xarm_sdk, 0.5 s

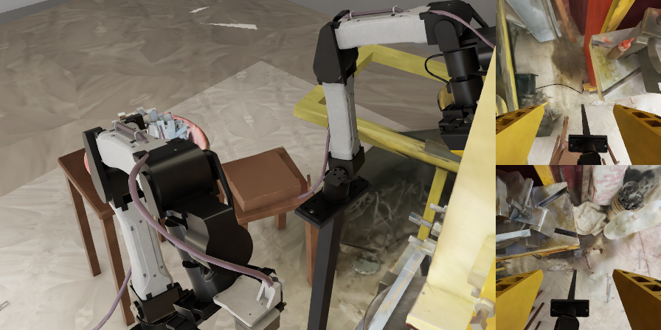R 276 -316 1011, 48 0 -88, 2 -100 1, 94. L 279 325 1002, 47 1 -88, 2 -100 0, 94. Camera 583 -605 1651, -55 54 -63, 70 71 0
right.set_servo_cartesian([276.4, -315.8, 1010.7, 179.4, -28.8, 1.6])
right.set_gripper_position(850)
left.set_servo_cartesian([279.4, 324.8, 1001.6, -179.8, -27.9, 1.0])
left.set_gripper_position(850)

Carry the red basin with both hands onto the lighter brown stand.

right.set_servo_cartesian([274.7, -259.8, 1004.6, 177.7, -28.7, 14.7])
right.set_gripper_position(513)
left.set_servo_cartesian([270.8, 369.0, 994.2, -178.8, -27.5, 8.9])
left.set_gripper_position(513)
